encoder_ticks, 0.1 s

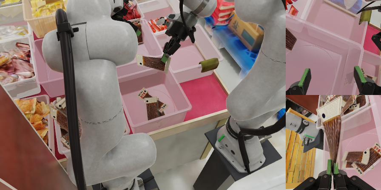R joints 0 9 -4 -129 46 92 -92, 392 -106 284, -44 75 -50, 73 -4 -68, 7. L joints -7 18 -10 -106 -43 123 79, 582 -41 317, -8 -63 -78, -92 -25 29, 83. Camera -283 304 1113, 53 -24 -82, -41 -91 0
2051,2146,2002,579,2576,3095,1001,7,1964,2253,1930,839,1555,3449,2948,83

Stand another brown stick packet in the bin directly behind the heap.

2003,2238,1999,702,2619,2945,882,0,2022,2249,1913,831,1485,3361,3147,83
